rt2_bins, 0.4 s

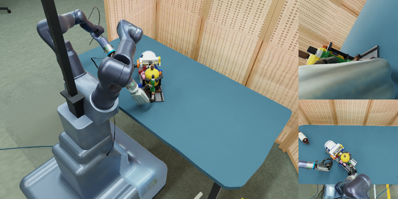R 351 -49 74, 99 -2 -13, -12 -48 -87, 46, tips -12 87 126, -27 124 149, -30 77 98, -43 78 81, -58 81 72. L 400 147 126, 83 -47 -30, -55 -66 -51, 13, tips -4 93 111, 15 107 144, 17 78 90, 32 83 76, 51 85 69. Camera -399 -758 994, 52 50 -69, 70 -71 1

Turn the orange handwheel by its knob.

0 128 128 128 128 128 128 121 128 128 128 128 128 128 128 128 128 128 128 128 128 128 128 132 133 132 128 128 128 255 128 128 128 128 128 128 128 128 128 128 128 128 128 128 128
